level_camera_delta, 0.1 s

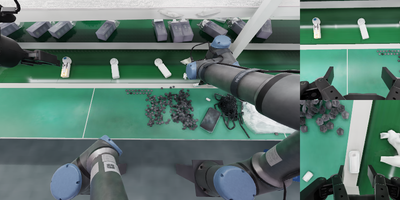R 321 706 483, 0 100 0, -15 0 99, 46. L -364 330 303, 0 87 49, 100 1 -2, 88. Camera 761, -1 90 44, 100 1 0

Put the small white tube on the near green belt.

R500528499500494500499
